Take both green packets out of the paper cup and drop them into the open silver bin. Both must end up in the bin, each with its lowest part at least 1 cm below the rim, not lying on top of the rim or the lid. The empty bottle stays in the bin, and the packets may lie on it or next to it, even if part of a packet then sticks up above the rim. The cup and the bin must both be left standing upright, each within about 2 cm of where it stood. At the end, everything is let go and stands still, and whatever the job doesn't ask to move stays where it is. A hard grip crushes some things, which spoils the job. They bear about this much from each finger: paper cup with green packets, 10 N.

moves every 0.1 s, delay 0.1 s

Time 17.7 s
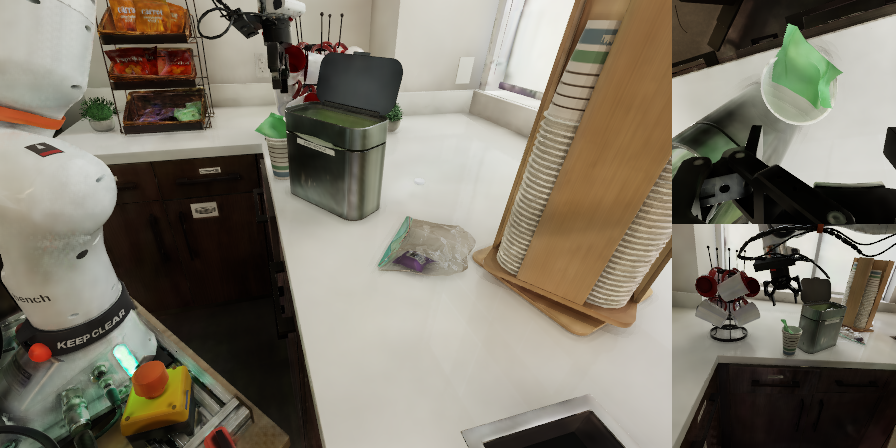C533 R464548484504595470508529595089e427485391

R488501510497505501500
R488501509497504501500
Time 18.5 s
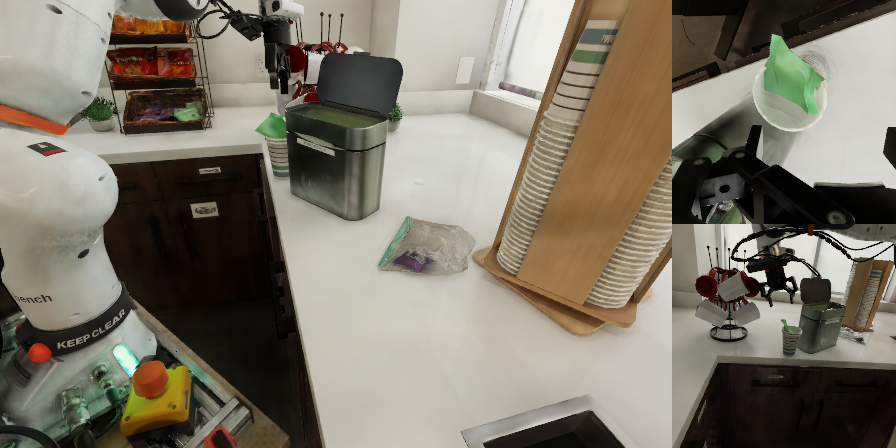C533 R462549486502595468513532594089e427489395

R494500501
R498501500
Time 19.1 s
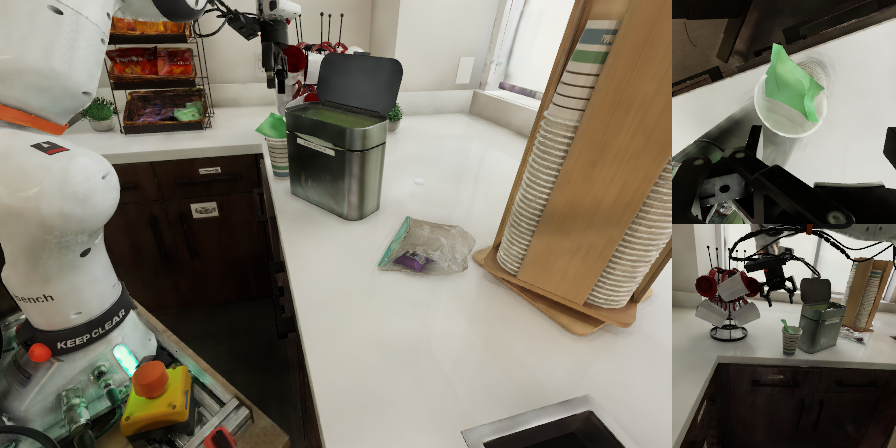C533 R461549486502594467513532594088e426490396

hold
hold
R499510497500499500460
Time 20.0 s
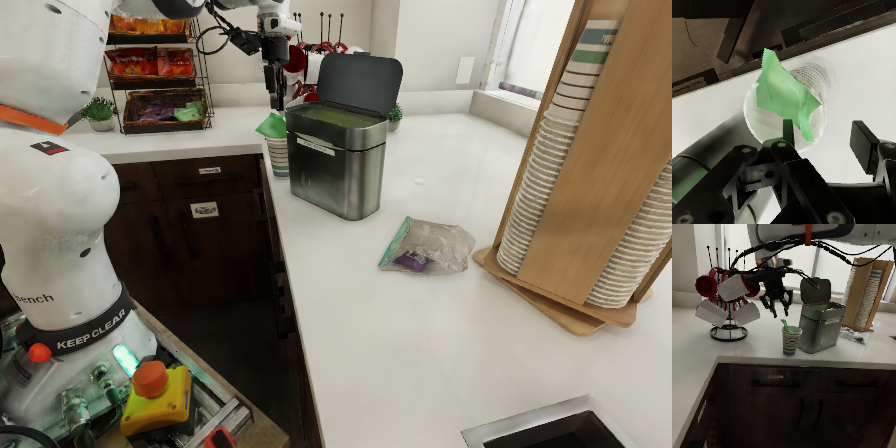C533 R461559485502594466512534593039e426489395

R499508489
R499507490
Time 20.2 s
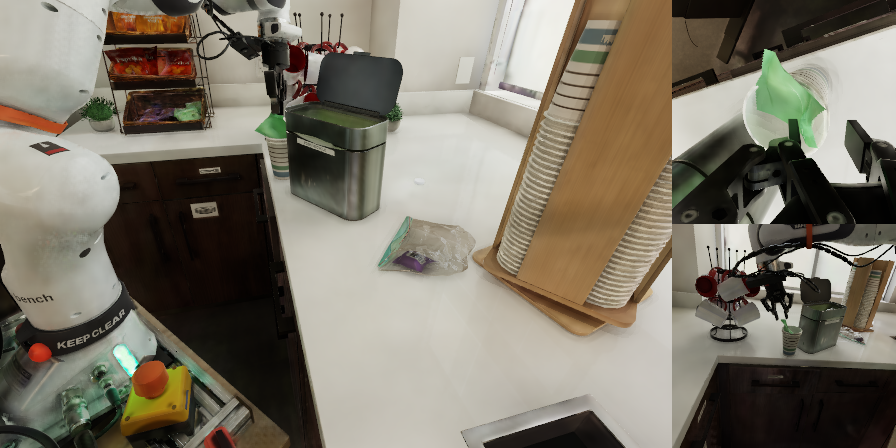C533 R461561484502594465512534593039e426488394

R499508491
R500509491
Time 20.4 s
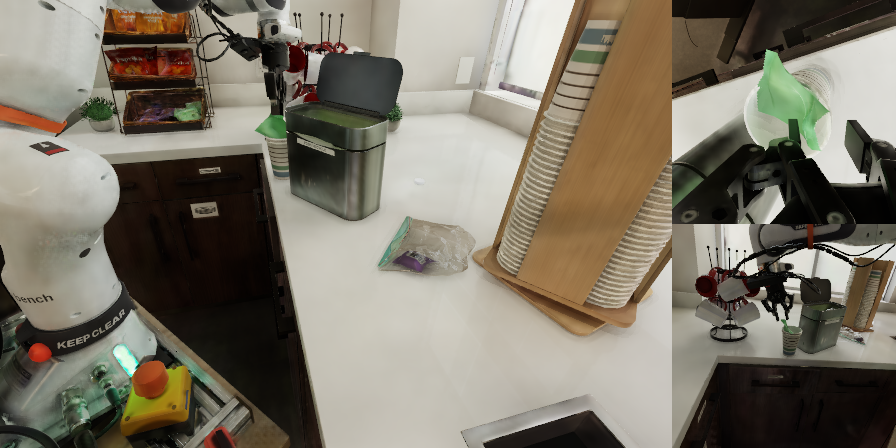C533 R460562483502594466512534593039e426487393

R500510491
R500510492
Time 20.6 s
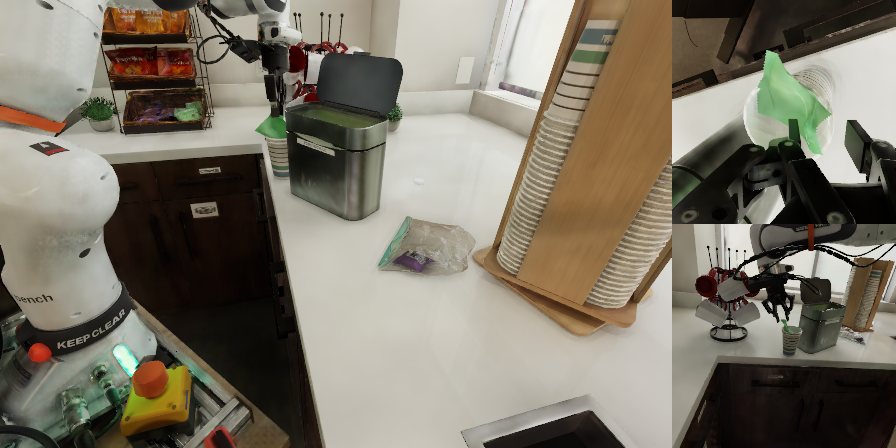C533 R461564483502594465511534593039e426486393

R499508493
R499505494
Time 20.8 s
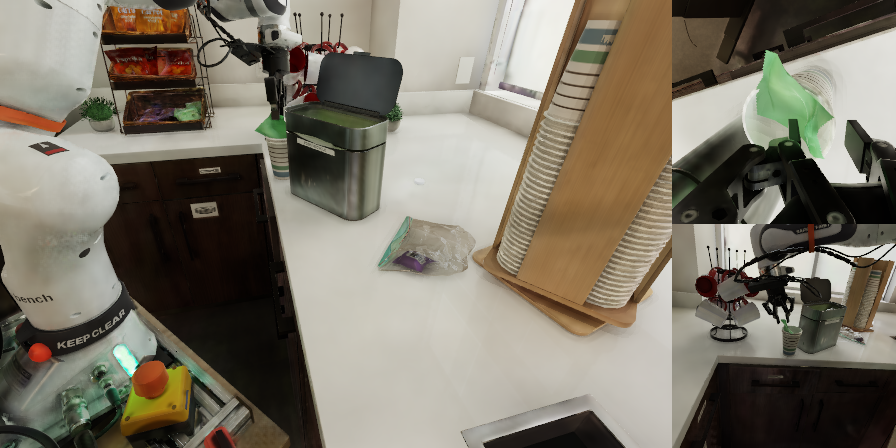C533 R461565482502594465511534593039e426486393

R499502494
R499500495
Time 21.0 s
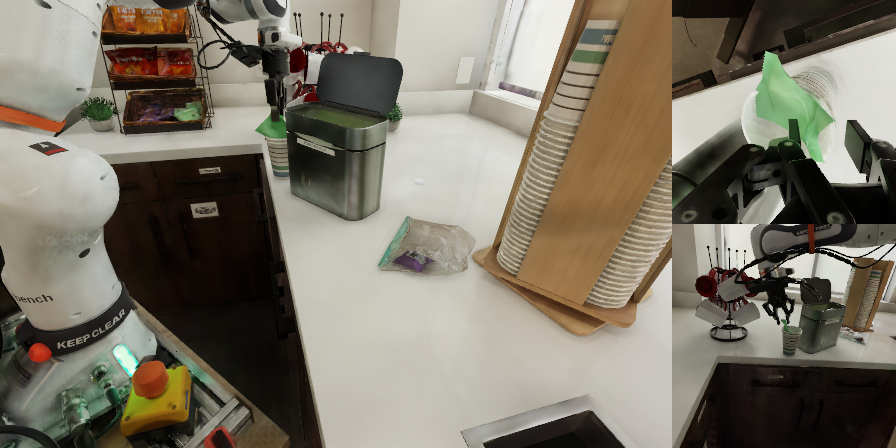C533 R461565482502594465511534593039e426486392

R500499495
R499500494
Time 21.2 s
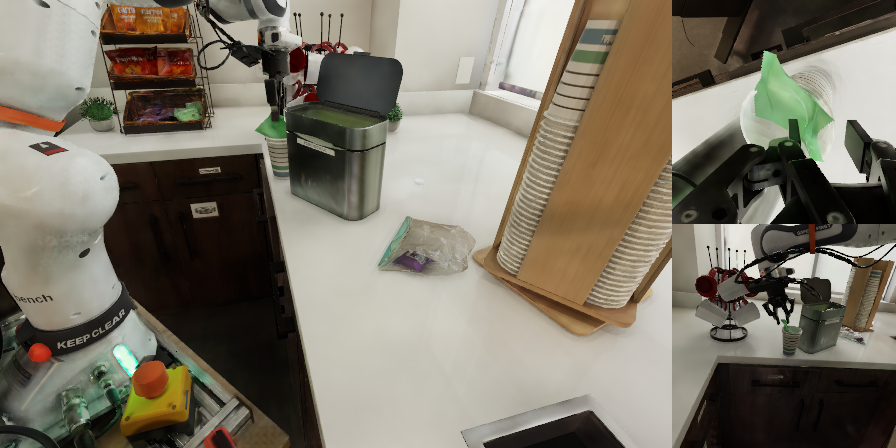C533 R461565482502594467511532594039e426485391

R498503493
R498505495
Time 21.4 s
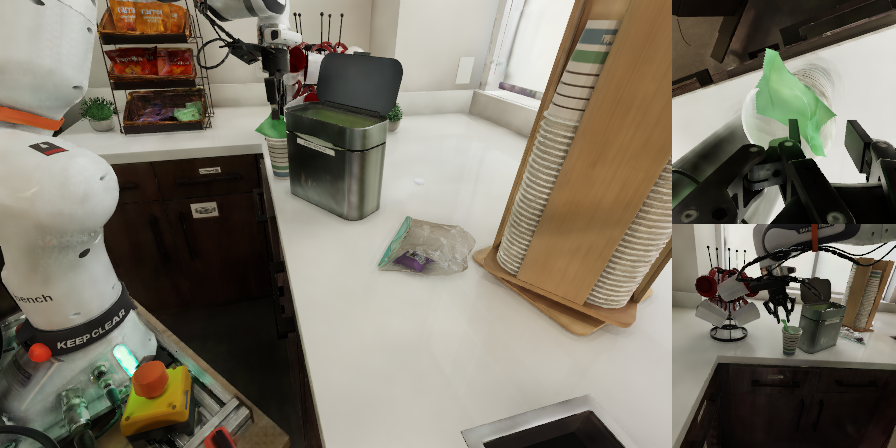C533 R461564481502595468511531594039e426483390

R498506497
R499505500
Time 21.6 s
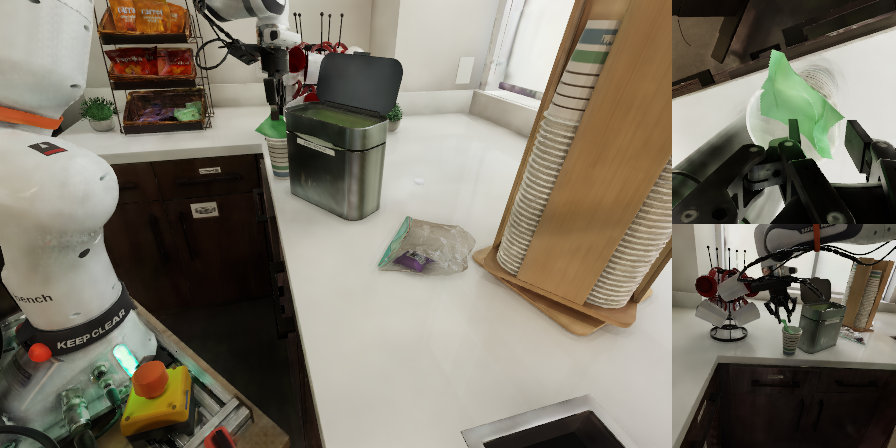C533 R461565481502595468511532594039e426483389

R500502501
R500500502
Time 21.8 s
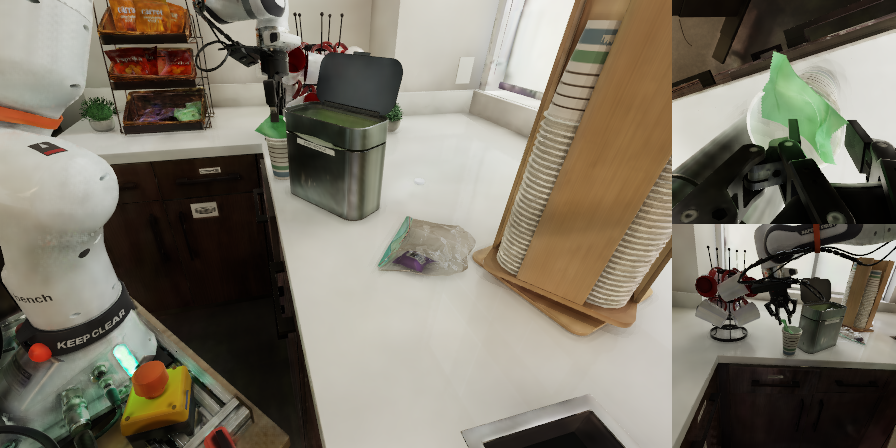C533 R460565480502594467511532594039e426483389

R500499503
R500499503
R500499503
R500499503
R501499502
R501499502
R501500502
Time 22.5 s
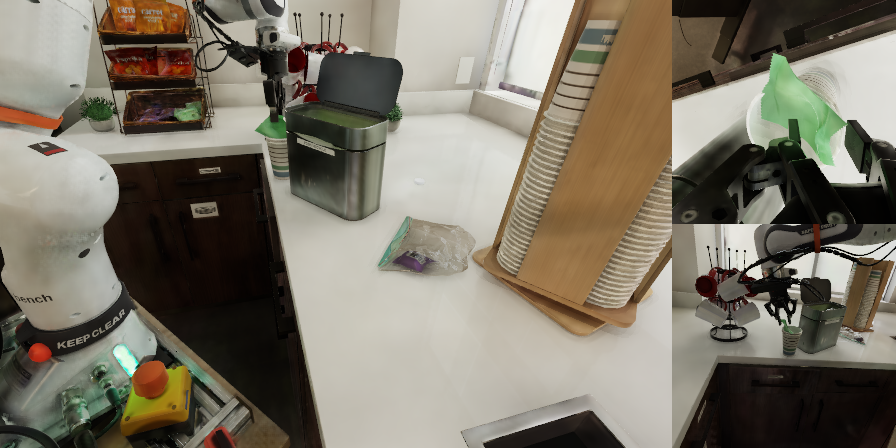C533 R460565481502595468511532594039e426483389

hold
hold
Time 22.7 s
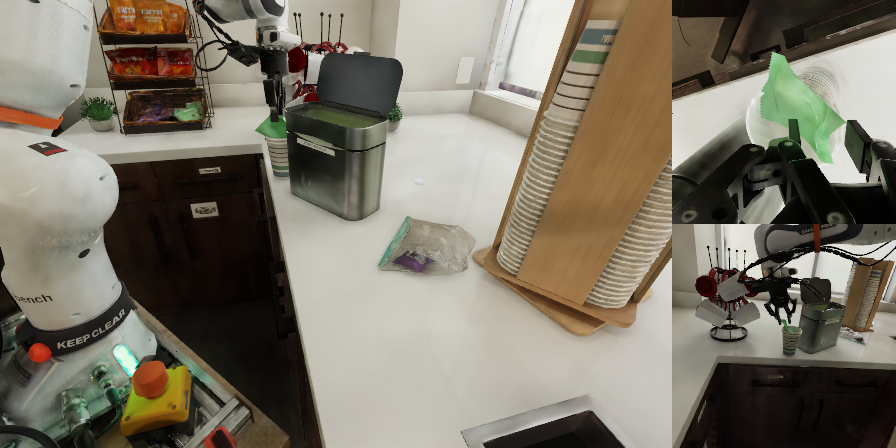C533 R460565481502595468511532594039e426483389

hold
hold
hold
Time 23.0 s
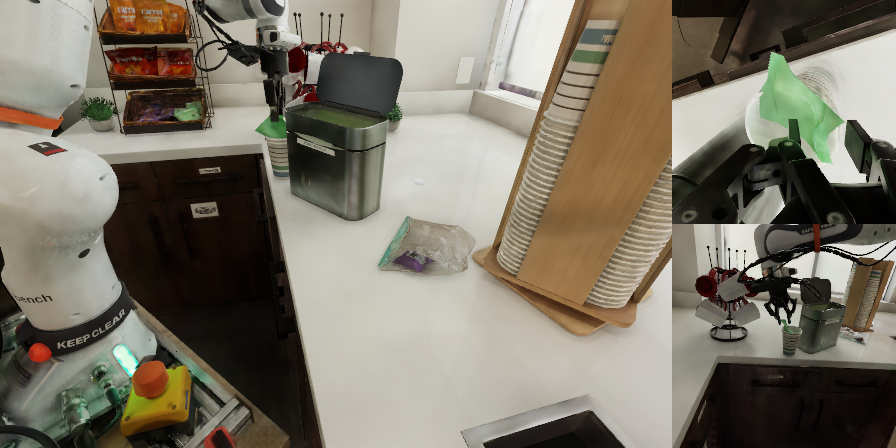C533 R460565481502595468511532594039e426483390

hold
hold
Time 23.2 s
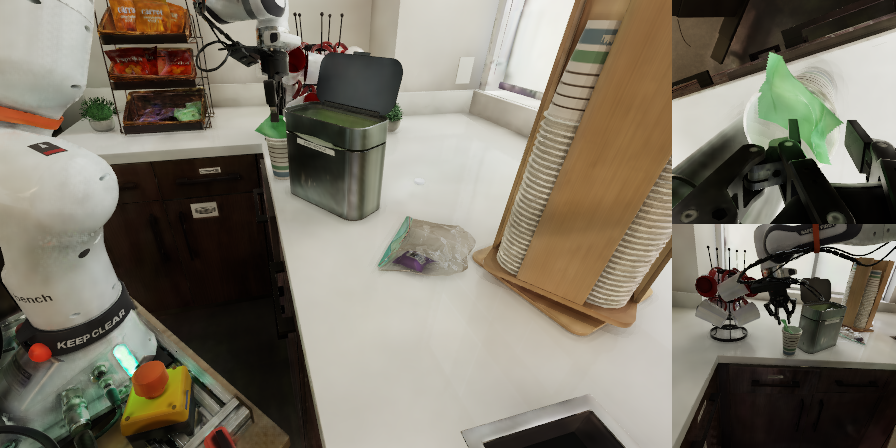C533 R460565481502595468511532594039e426483390

hold
R500499498
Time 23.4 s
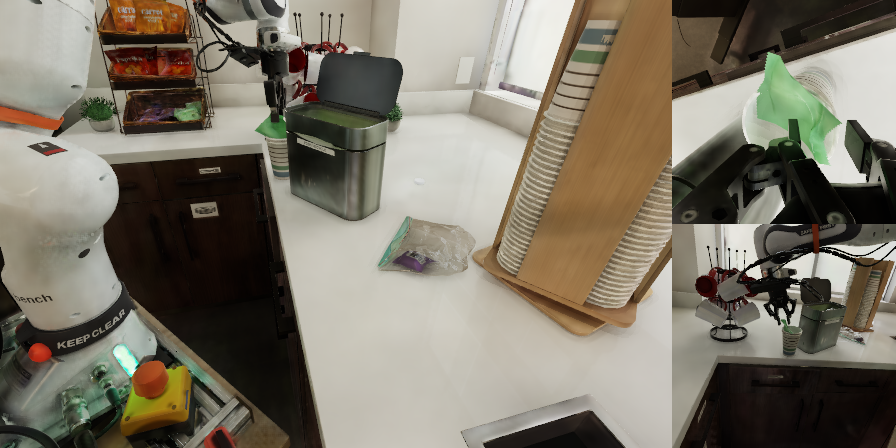C533 R460565481502595468511532594039e426483390

R500499498
R500499498499500500460
R500499498500500500460
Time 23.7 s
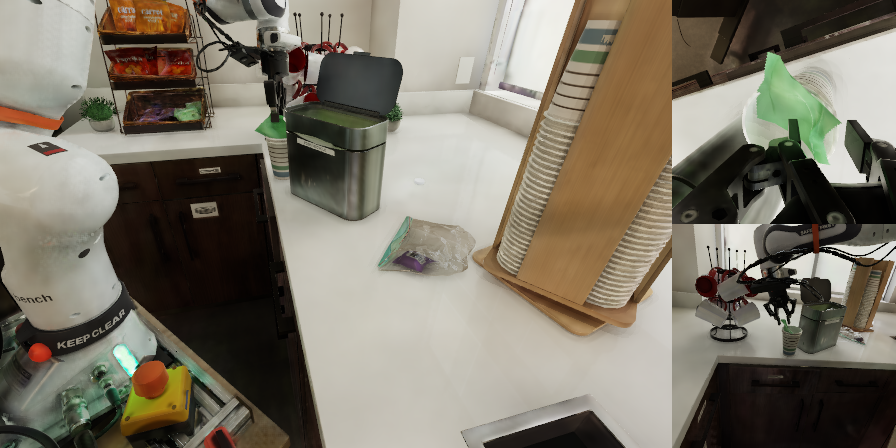C533 R460565481502595468511532594036e426483390

R500499499500500499463
R500499499500500499473
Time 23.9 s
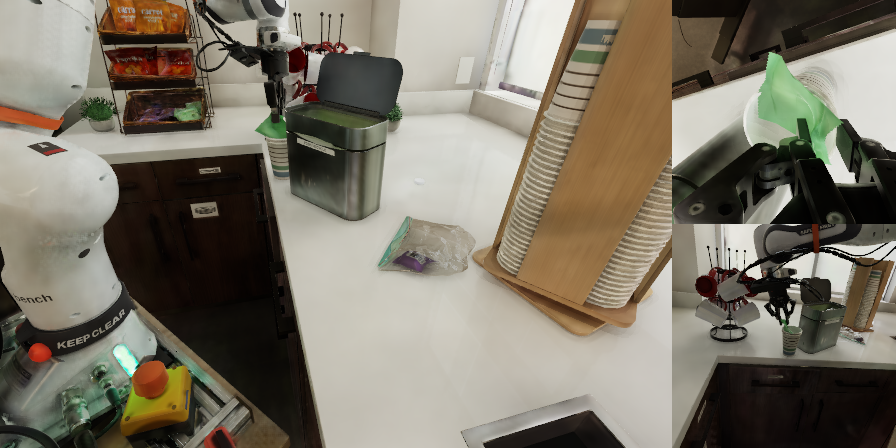C533 R460565481502595468511532594017e426483390

R500499499500500499482
R500499499500500499487
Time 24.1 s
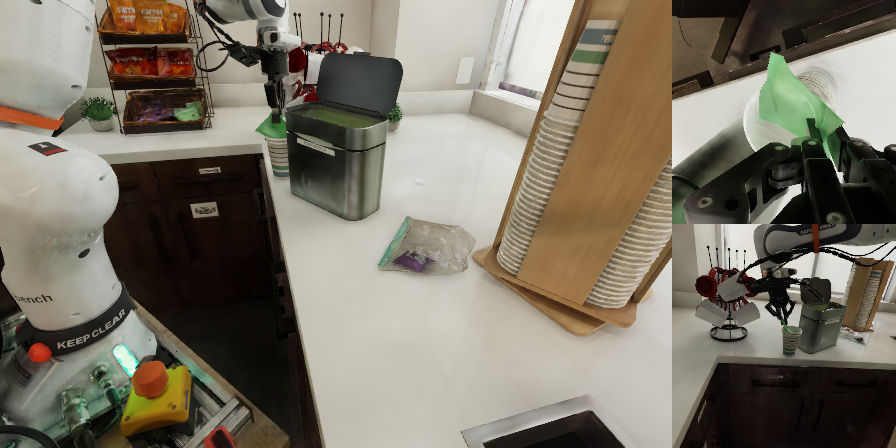C533 R460565481502595468511532594011e426483390

R500499499500500499489
R500499499500500499490
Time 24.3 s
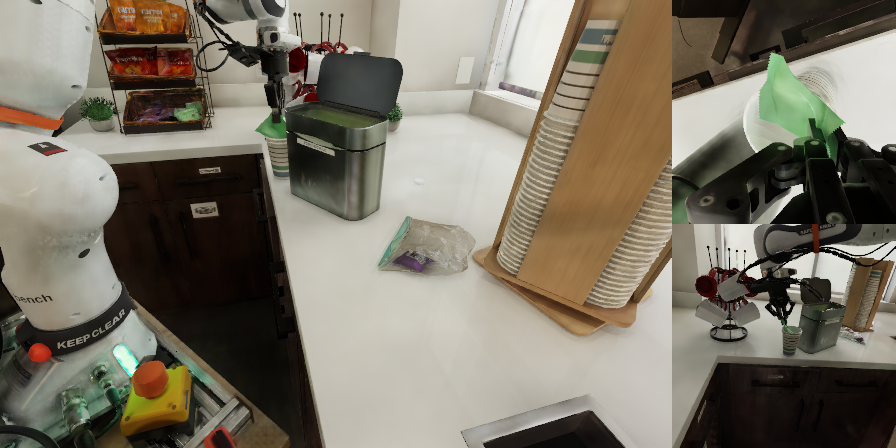C533 R460565481502595468511532594010e426483390

R501499499500500499490
R501499499500500500490
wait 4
R500487499
R500474499
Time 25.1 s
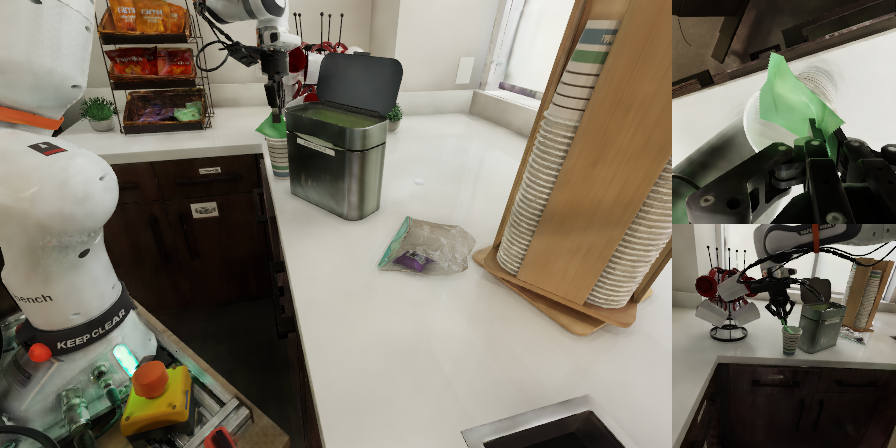C533 R460565481502595468511532594010e426483390

R500454499502495500490
R500439501505490500490
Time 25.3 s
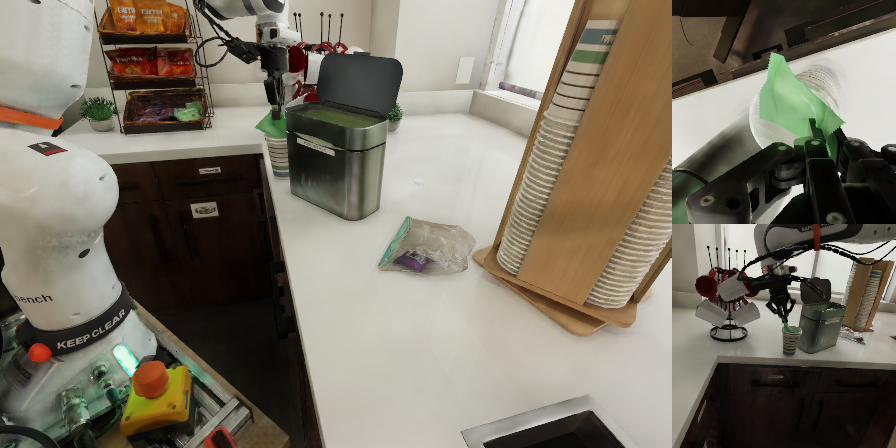C533 R461560481503595468511532594010e425482389

R504431497507482501490
R507428492509477502490
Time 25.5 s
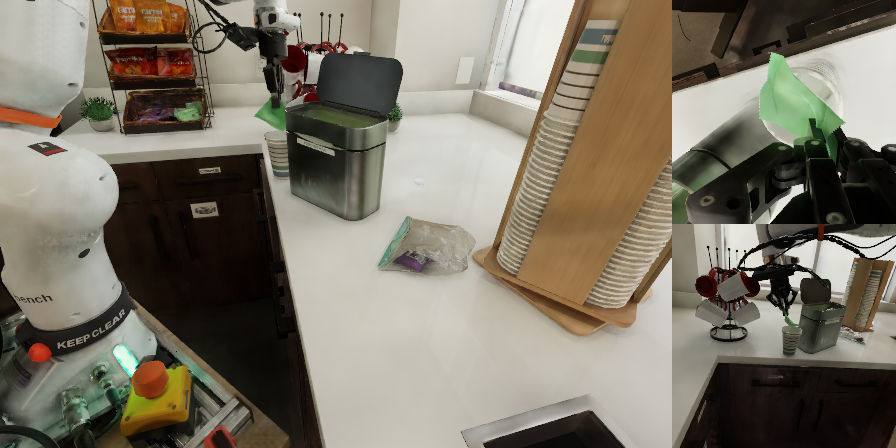C533 R461550481505596472505528596010e424480386

R518435480509474504490
R527444469509473505490
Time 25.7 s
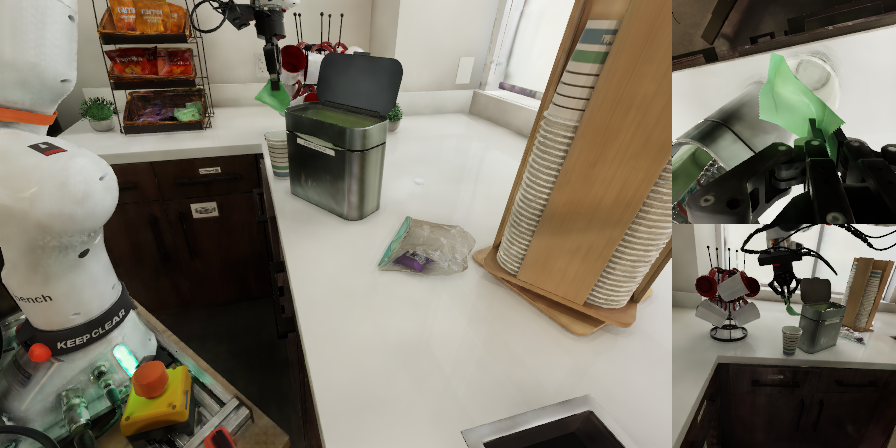C533 R464535479508597479490522597010e423475380

R533466461508475505490
R533484459508478505490
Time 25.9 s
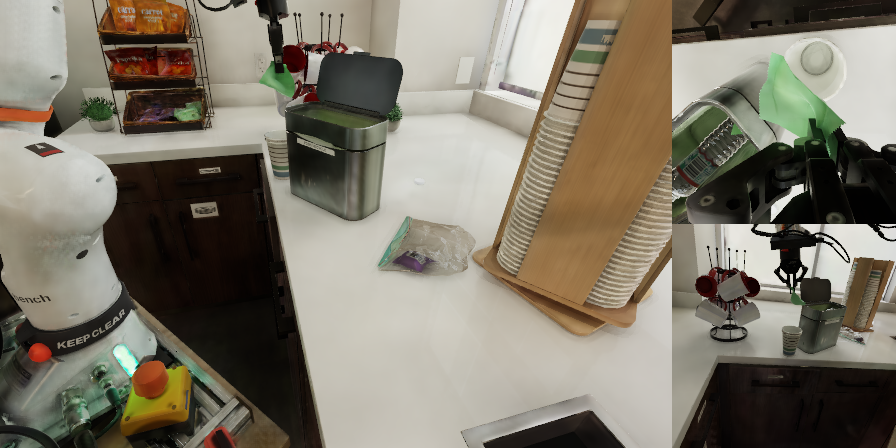C533 R469529475508598482481519596010e423472376

R529497462508479505490
R517505474506485505490
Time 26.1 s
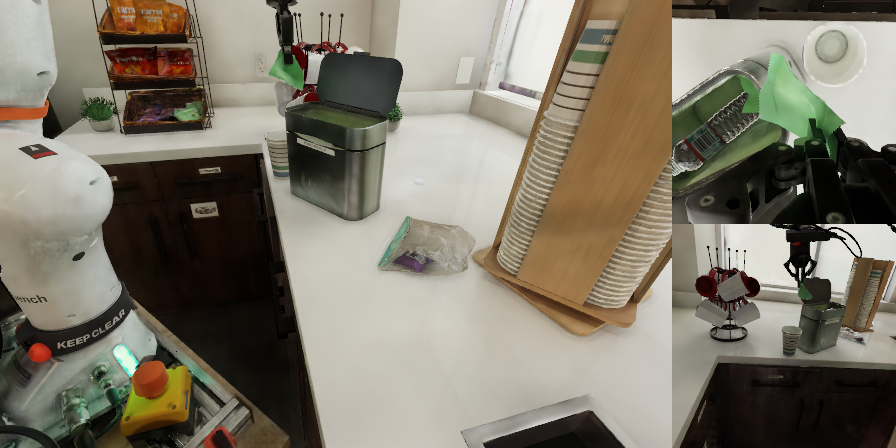C533 R474526469508599486471516594010e423469369

R516509474506485505490
R519511474507484505490
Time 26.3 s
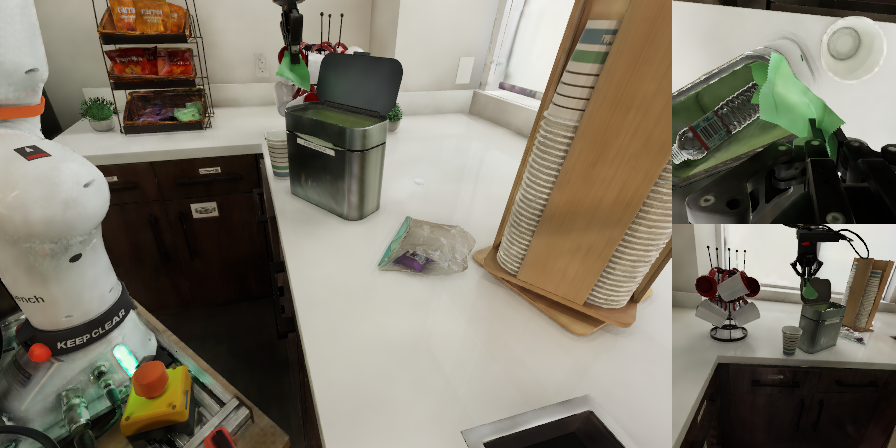C533 R477526464507599488465514593010e422467365

R523511472508484505490
R520509476507487505490
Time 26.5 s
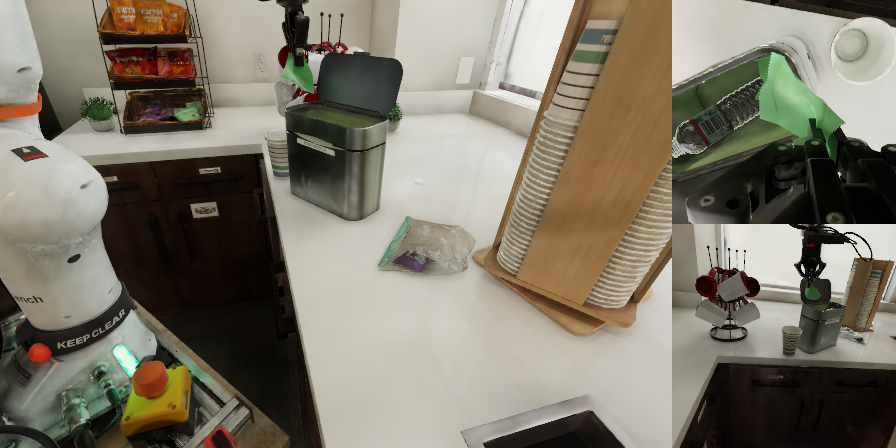C533 R481527460506599490458512590010e421465361

R517508479507488504490
R514508484507489504490
